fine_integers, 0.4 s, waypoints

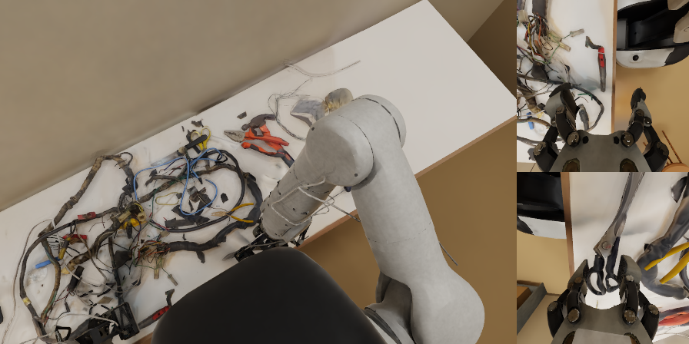R 251 -125 15, -3 17 -98, 99 16 0, 53. L 236 287 105, -2 -42 -91, -100 4 0, 99. Camera 170 -41 1006, 26 -16 -95, -53 -85 0
25129,-12503,1468,-19466,-22876,-1760,5278,23576,28655,10524,19378,-20177,4262,9885

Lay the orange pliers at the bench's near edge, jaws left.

25299,-12594,4122,-19508,-22830,-1823,5422,23577,28654,10520,19389,-20157,4256,9956
